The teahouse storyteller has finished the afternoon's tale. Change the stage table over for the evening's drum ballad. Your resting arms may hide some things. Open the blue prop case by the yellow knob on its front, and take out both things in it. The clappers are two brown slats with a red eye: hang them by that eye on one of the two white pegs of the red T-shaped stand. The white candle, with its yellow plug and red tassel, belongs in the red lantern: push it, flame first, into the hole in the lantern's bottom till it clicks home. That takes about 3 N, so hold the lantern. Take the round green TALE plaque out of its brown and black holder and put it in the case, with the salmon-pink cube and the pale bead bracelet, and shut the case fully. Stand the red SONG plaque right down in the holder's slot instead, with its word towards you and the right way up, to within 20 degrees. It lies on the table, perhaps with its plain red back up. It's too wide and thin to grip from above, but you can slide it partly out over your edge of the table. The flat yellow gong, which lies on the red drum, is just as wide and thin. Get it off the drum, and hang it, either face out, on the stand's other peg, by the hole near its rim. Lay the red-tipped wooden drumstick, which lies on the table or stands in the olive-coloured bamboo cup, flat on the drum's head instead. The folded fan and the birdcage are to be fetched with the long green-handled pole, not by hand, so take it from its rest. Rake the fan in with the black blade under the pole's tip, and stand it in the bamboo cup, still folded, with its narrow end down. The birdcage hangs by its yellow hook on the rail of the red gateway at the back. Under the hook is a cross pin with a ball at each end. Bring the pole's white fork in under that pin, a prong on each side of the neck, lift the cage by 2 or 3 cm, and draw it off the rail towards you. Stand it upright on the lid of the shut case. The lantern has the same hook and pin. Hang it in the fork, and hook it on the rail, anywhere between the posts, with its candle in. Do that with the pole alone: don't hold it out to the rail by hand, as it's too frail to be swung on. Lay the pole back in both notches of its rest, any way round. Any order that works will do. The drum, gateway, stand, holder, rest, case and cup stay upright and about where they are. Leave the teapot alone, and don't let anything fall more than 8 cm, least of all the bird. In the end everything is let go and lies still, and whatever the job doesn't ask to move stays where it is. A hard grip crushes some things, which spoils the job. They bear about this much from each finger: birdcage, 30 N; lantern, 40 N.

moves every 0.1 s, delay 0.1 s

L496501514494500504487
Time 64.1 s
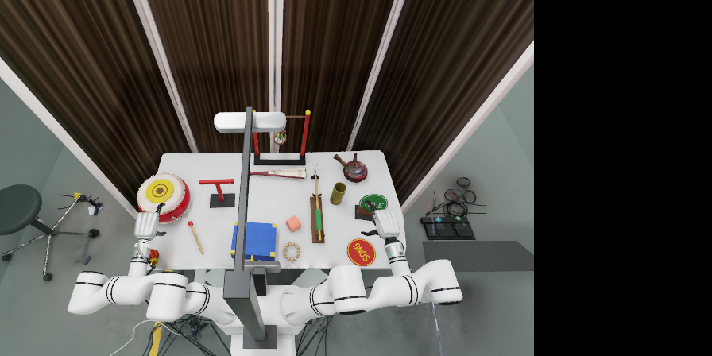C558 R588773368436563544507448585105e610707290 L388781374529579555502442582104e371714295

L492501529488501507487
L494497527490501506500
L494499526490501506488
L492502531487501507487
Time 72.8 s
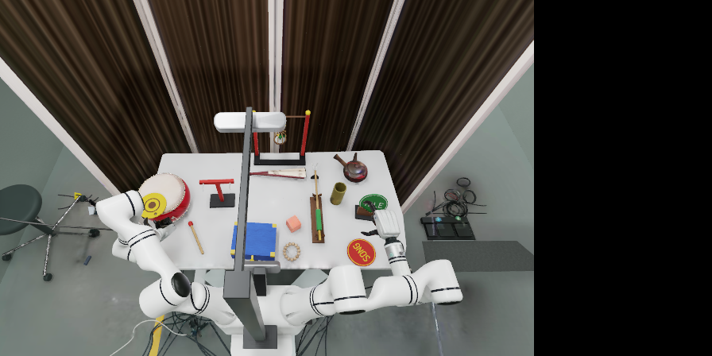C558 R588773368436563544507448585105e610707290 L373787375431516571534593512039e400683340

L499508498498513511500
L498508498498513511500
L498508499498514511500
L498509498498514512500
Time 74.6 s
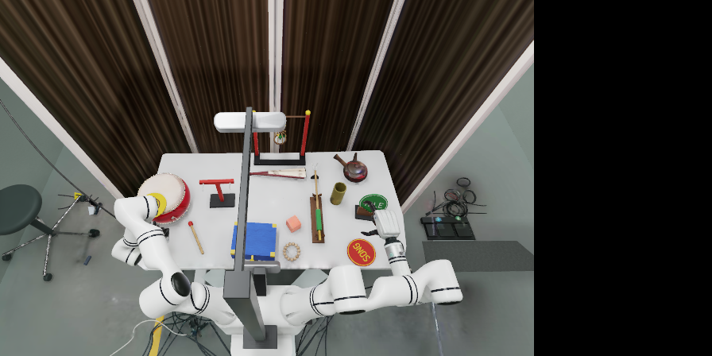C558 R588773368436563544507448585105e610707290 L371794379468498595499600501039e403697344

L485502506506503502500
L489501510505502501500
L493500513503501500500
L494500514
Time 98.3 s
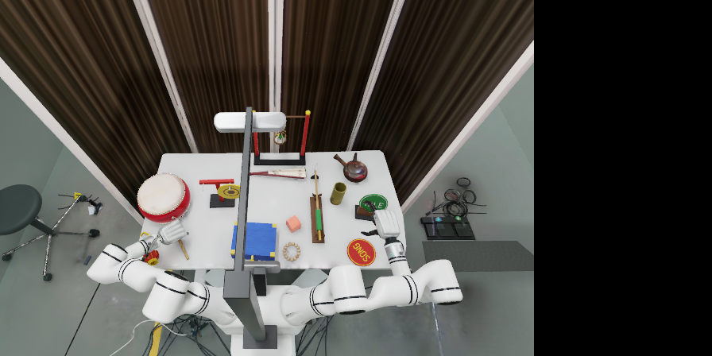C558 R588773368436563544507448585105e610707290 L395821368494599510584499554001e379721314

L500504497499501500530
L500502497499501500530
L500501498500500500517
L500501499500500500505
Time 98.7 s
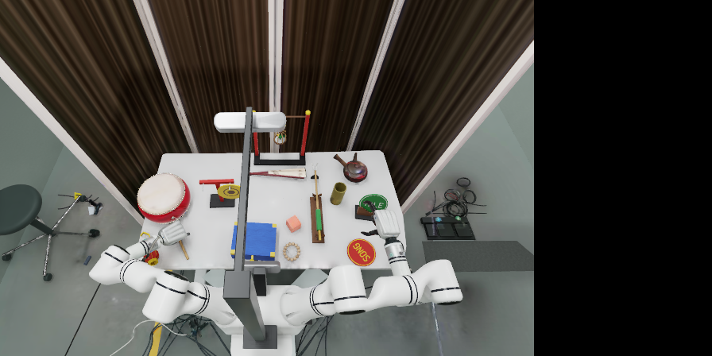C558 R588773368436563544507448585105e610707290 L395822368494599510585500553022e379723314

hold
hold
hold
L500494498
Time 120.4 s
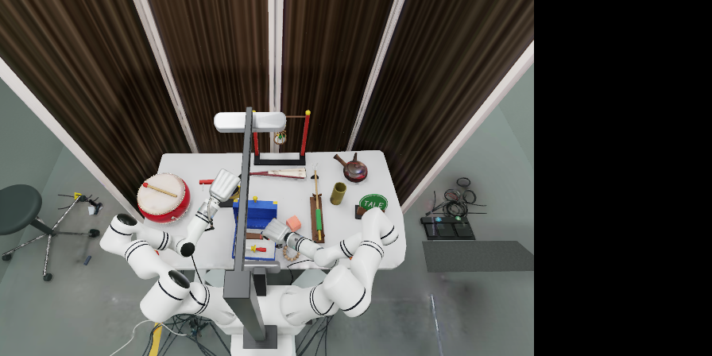C558 R495807357480596479420497561040e579719337 L467747394544571555550430550039e387708331

R474509498498494496500 L491498489511504502500
R487508504500499495500 L492497488512504502500
R496511512501504492500 L489495485517505502500
R501511517502507492500 L488497482518507502500
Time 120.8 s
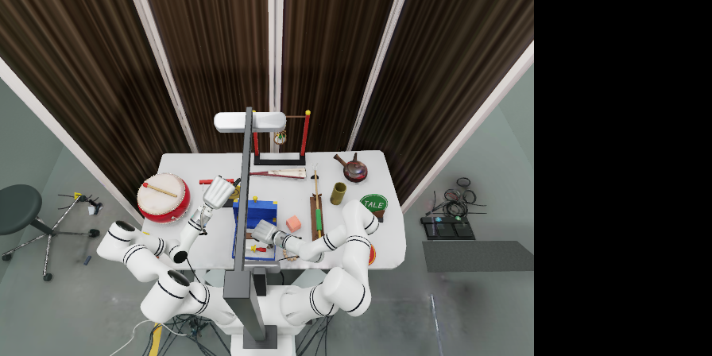C558 R489811359490597478419505559040e566718343 L462745389546560566555423531039e385713328

R506511519503508493500 L489497482518507502500
R508511519504508493500 L489498480517506502500
R508511519504508492500 L489500477516505501500
R507509515503507493500 L489504472508503501500
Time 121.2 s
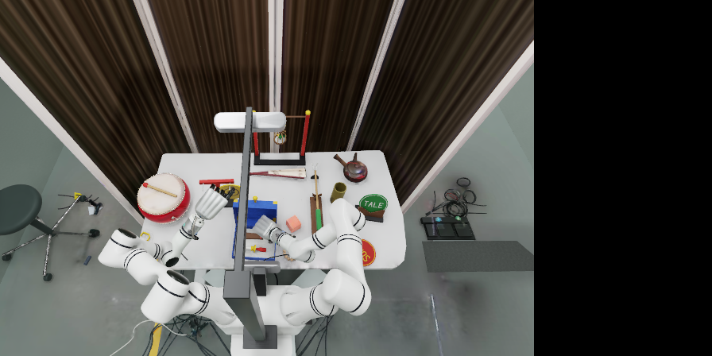C558 R492816367499599483428511568040e558719346 L457744381550543575559420506039e383718324

R505507513502506495500 L489507468
R504507511502506496500 L488507469
R502504508501504497500 L492506478
R500502502 L495506482
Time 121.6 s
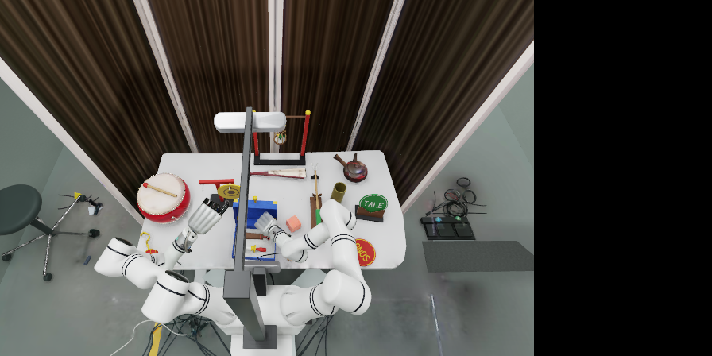C558 R494818372504599486434513574040e552721346 L453747370551542575560420504039e381722318

L496507482
L497508483
L497506487
L498505490
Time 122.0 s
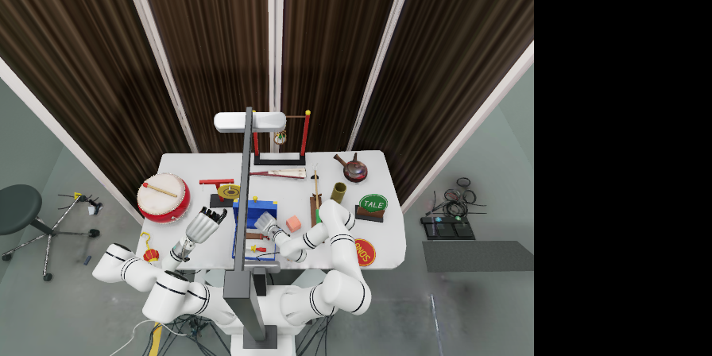C558 R494818372504599486434513574040e552721346 L452750363551542575560420504039e380724315

L498504492
L499504492e498506490
L499503493e498506489
L499503493
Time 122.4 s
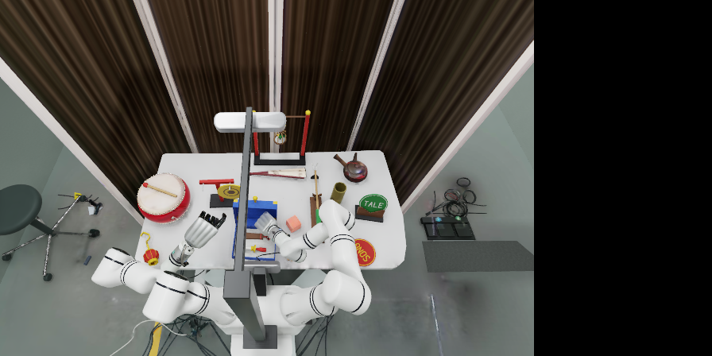C558 R494818372504599486434513574040e552721346 L451751360551542575560420504039e379725312

L498503493
L499503495
L500502498
hold
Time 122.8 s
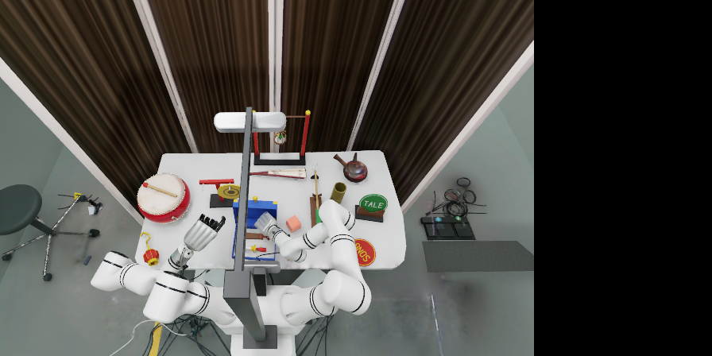C558 R494818372504599486434513574040e552721346 L451752359551542575560420504038e379726310

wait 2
R500503500
R500506499
R500506498
R501506498
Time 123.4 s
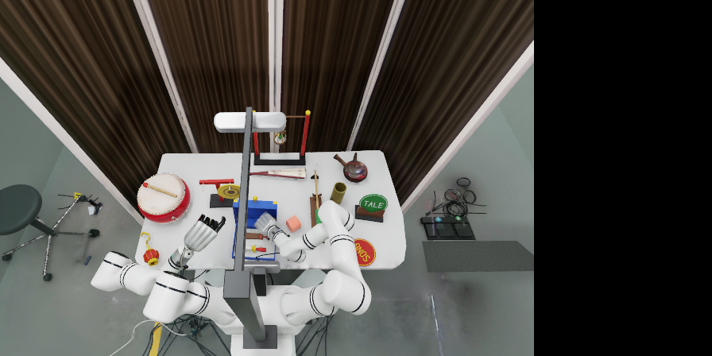C558 R494820372504599486434513574040e551722346 L451752358551542575560420504038e379726310

R501507499
R501507499
R501507498
R501507498
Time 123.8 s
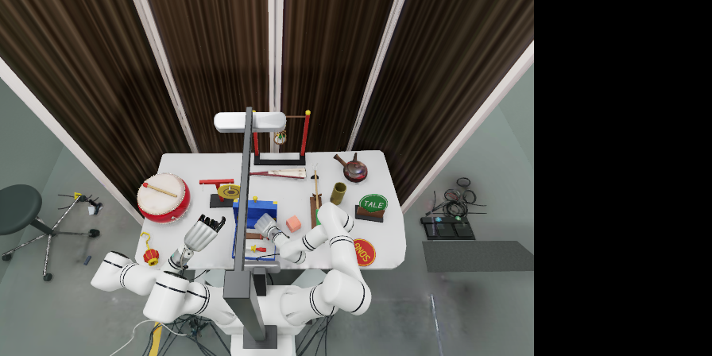C558 R494822372504599486434513574040e551724345 L451752358551542575560420504038e379726310

R501506498
R501505499
R501505500
R501505499
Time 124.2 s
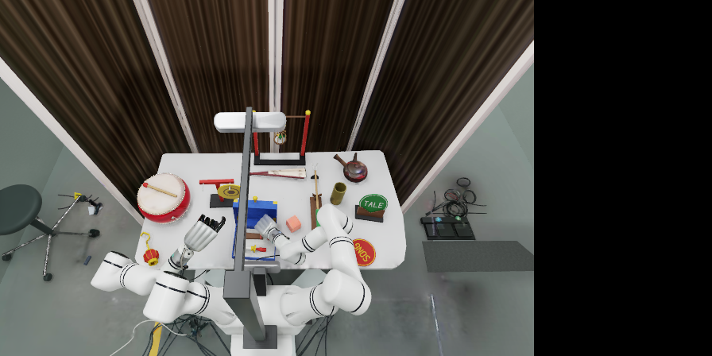C558 R494824372504599486434513574039e551725344 L451752358551542575560420504038e379726310

R500500500
R500500500
hold
hold
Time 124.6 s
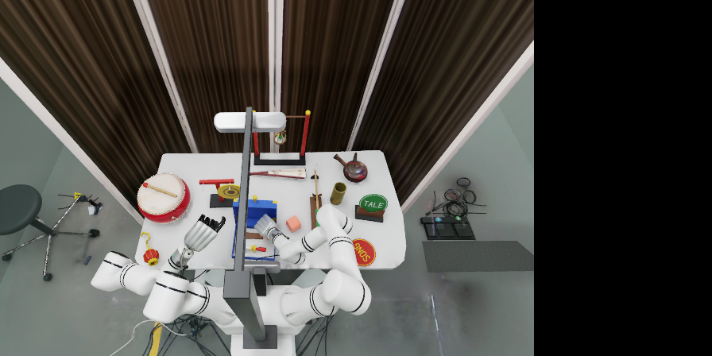C558 R494824372504599486434513574039e550726344 L451752358551542575560420504038e379726310

hold
R500499500
R500499500501500500462
R500500500501500500462
R501500499500500500486
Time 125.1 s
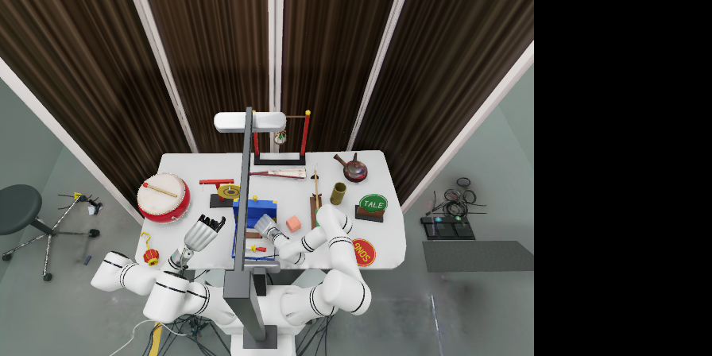C558 R493824372504599487434513574020e550726344 L451752358551542575560420504038e379726310

R501500500500500500486
R501500500500500500486
R500490498
R499480495
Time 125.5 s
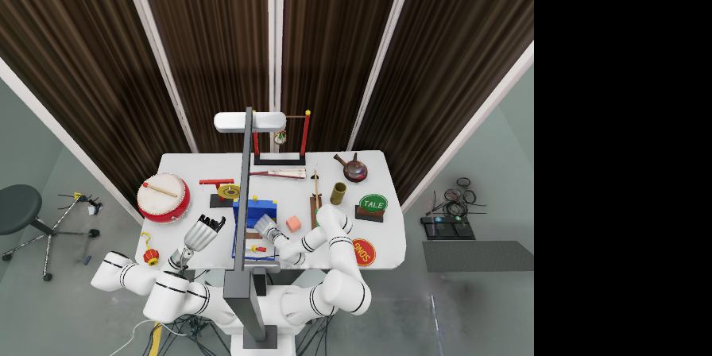C558 R494823371504599486434514574020e552724345 L451752358551542575560420504038e379726310

R497475490499497504490
R497476485497494508490
R499478481496492509490
R500479478496491510490
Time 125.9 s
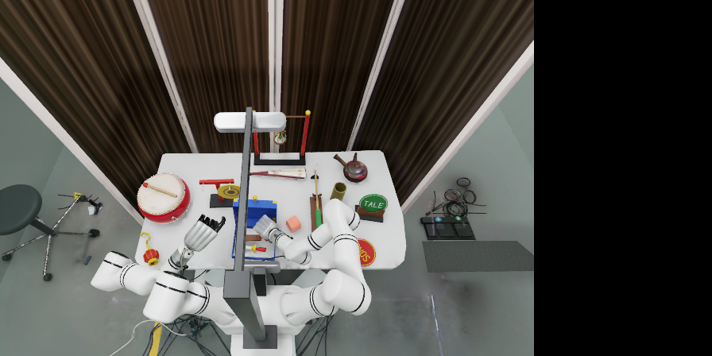C558 R492813364496598482428510568020e559718345 L451752358551542575560420504038e379726310

R500480477495490511490
R501481477495490510490
R502489488498495505490
R502497497
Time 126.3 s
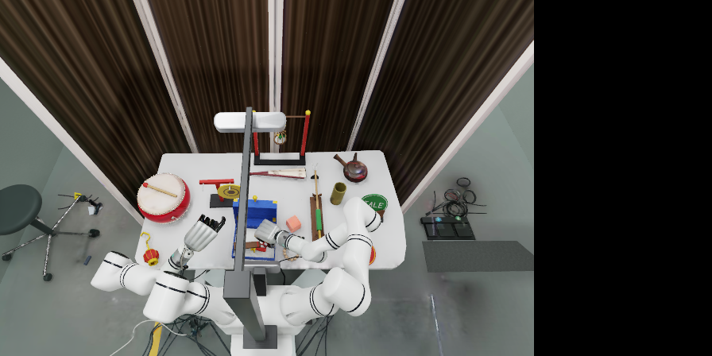C558 R492806356486596475419504559020e570714343 L451752358551542575560420504038e379726310

hold
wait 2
R500486508499504501490 L514502503
R500474516498509502490 L529503507
R499468522498512503490 L537503508
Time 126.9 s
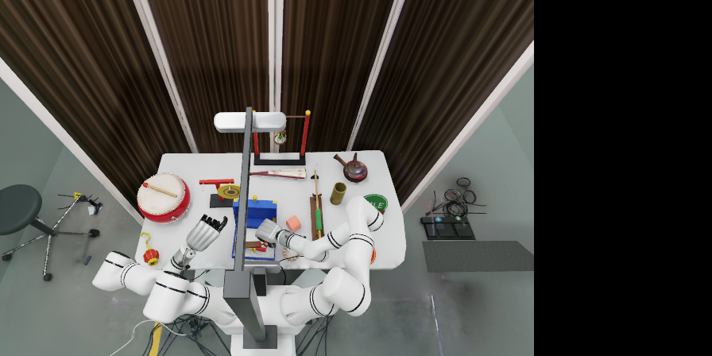C558 R492801358483595474423504564020e571710344 L456753360550542575560420505038e380728312

R499480513499507502490 L524502505
R499479513499507502490 L517504508
R499473516497511503490 L517506514
R499468522498512503490 L520507515
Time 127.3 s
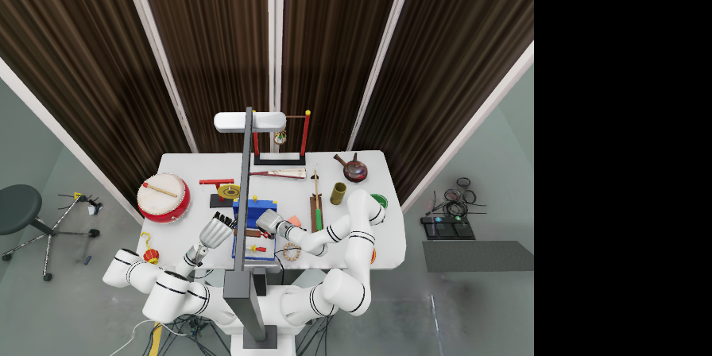C558 R492792364476593473432504574020e569701345 L465755363550542575560420505038e384732315

R499469520497513504490 L512504508
R498468520495515505490 L504501502
R498478515497510503490
R498481514496510504490
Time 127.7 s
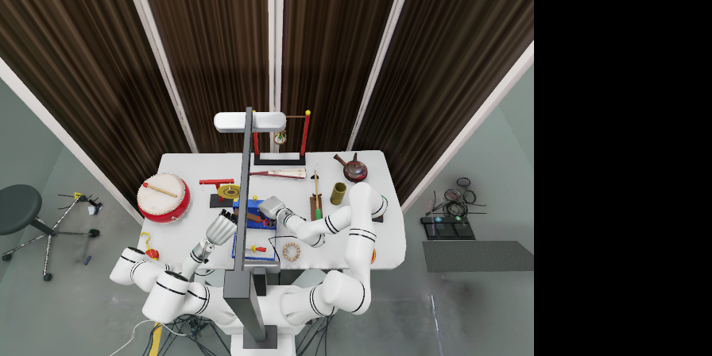C558 R492780372467591474446505584020e567690344 L468756365551542575560420505038e387734316

R498480514493515506490
R496475516493517506490
R494476511493516506490
R493476507492515507490
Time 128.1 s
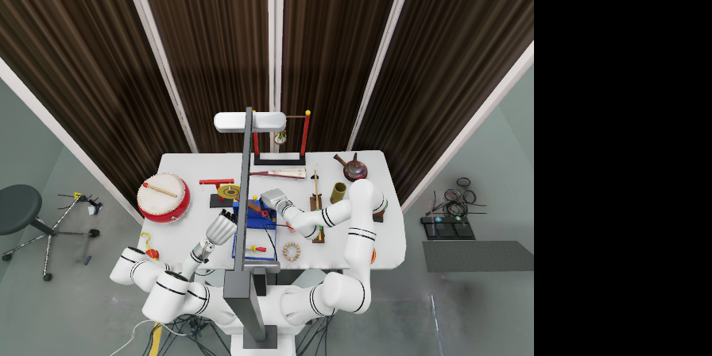C558 R491772377453584473466511594020e565682343 L468756365551542575560420504038e387734317

R493477503491514507490
R491476498489514507490
R489475494488513508490
R487475489488512508490
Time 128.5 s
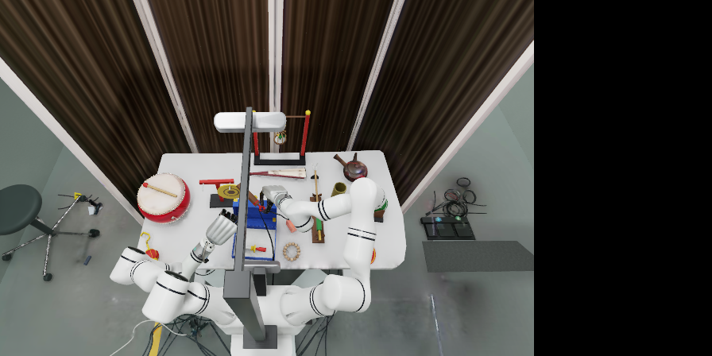C558 R488763376439574472484524596020e562673340 L468756365551542575560420504038e387734317

R486477485488512508490
R484486479487510507490
R485494477487507506490
R490498482490505505490
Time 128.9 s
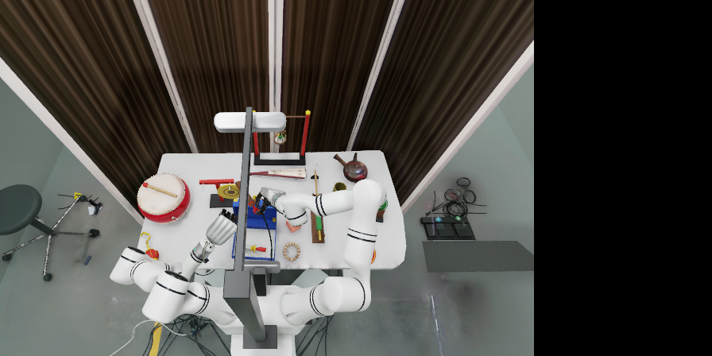C558 R483758368428562468495541591021e561668338 L468756365551542575560420504038e387734317

R492500487493503504490
R493503488494503503490
R493504488495502502490
R494503489496501501490
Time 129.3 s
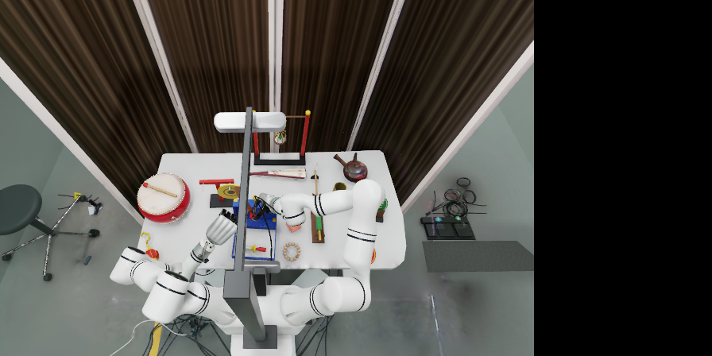C558 R481759364425557467498548588021e560669338 L468756365551542575560420504038e387734317

R494502491496501502490
R495502492497501502490
R496502493497501502490
R496502492497500501490
